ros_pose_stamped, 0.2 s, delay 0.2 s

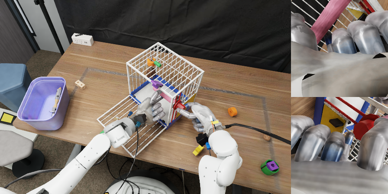R 516 -101 172, 25 87 -42, -68 46 56, 47, tips -50 -141 220, -54 -207 221, -19 -163 137, 1 -168 131, 22 -172 125. L 572 -7 180, 62 -66 42, 36 -24 -90, 45, tips -45 135 216, -47 202 218, -11 152 137, 10 155 132, 31 158 127. Camera 35 -43 880, 58 12 -80, 21 -98 0
right_pose: {position: {x: 0.5155, y: -0.1006, z: 0.1722}, orientation: {x: -0.258, y: 0.801, z: 0.449, w: 0.300}}
right_gripper: {position: 0.0475}
right_thumb: {thumb_x: -0.0504, thumb_y: -0.1409, thumb_z: 0.2198}
right_index: {index_x: -0.0536, index_y: -0.2074, index_z: 0.2209}
right_middle: {middle_x: -0.0186, middle_y: -0.1633, middle_z: 0.1366}
right_ring: {ring_x: 0.0013, ring_y: -0.1677, ring_z: 0.1313}
right_little: {little_x: 0.0219, little_y: -0.1718, little_z: 0.1254}
left_pose: {position: {x: 0.5719, y: -0.0069, z: 0.1799}, orientation: {x: -0.171, y: 0.509, z: -0.768, w: 0.348}}
left_gripper: {position: 0.0455}
left_thumb: {thumb_x: -0.0454, thumb_y: 0.1351, thumb_z: 0.2159}
left_index: {index_x: -0.0468, index_y: 0.2015, index_z: 0.2184}
left_middle: {middle_x: -0.0108, middle_y: 0.1524, middle_z: 0.1368}
left_ring: {ring_x: 0.0097, ring_y: 0.1550, ring_z: 0.1317}
left_little: {little_x: 0.0306, little_y: 0.1583, little_z: 0.1268}

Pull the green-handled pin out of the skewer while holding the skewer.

right_pose: {position: {x: 0.5153, y: -0.1023, z: 0.1745}, orientation: {x: -0.259, y: 0.800, z: 0.449, w: 0.301}}
right_gripper: {position: 0.0508}
right_thumb: {thumb_x: -0.0503, thumb_y: -0.1412, thumb_z: 0.2197}
left_pose: {position: {x: 0.5702, y: -0.0067, z: 0.1782}, orientation: {x: -0.172, y: 0.509, z: -0.769, w: 0.348}}
left_gripper: {position: 0.0484}
left_thumb: {thumb_x: -0.0453, thumb_y: 0.1354, thumb_z: 0.2158}
left_index: {index_x: -0.0467, index_y: 0.2012, index_z: 0.2184}
